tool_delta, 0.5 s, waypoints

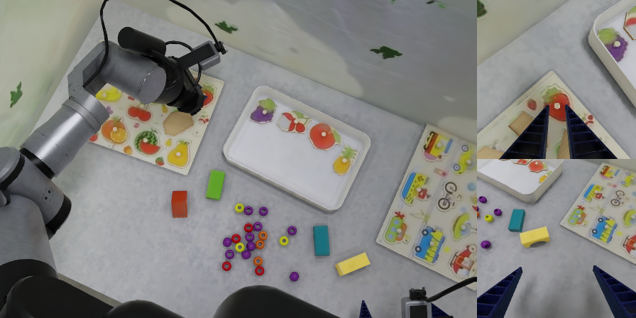R 282 1037 16, -8 71 70, 99 0 11, 103. L -78 1084 448, 43 87 25, 49 0 -87, 24. Camera 1119, 0 96 27, 100 0 0

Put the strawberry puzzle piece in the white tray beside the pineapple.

R500500500500500500501 L494500509500500499501
